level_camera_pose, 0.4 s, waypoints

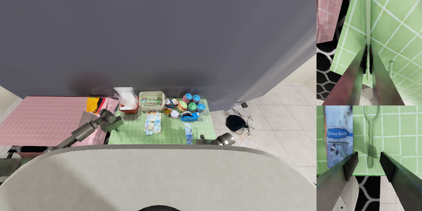R 356 947 274, 1 95 33, 100 0 -1, 44. L -374 954 376, -1 100 0, 87 1 50, 3. Base. Camera 973, 0 82 57, 100 -1 0
R589737319501595533600500499044 L407738344499600500587501550003 B500500500

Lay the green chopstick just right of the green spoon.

R562714318495596528598499519044 L434718344503600495584500554000
